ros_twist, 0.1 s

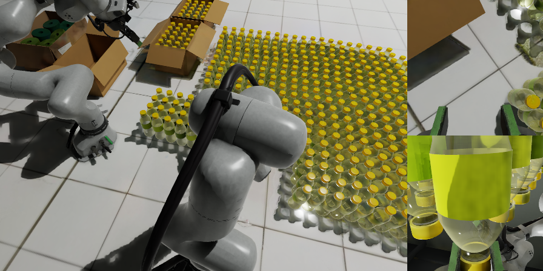R 342 -15 186, 1 100 2, -100 1 2, 30. L 349 438 382, 48 1 -88, 0 -100 -1, 52. Camera -87 -467 953, 41 43 -81, 72 -69 0

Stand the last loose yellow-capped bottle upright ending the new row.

right_twist: {linear: {x: 0.002, y: 0.002, z: -0.005}, angular: {x: 0.00, y: -0.03, z: 0.02}}
right_gripper: {position: 0.005}
left_twist: {linear: {x: 0.000, y: 0.000, z: 0.000}, angular: {x: 0.00, y: 0.00, z: 0.00}}
left_gripper: {position: 0.052}
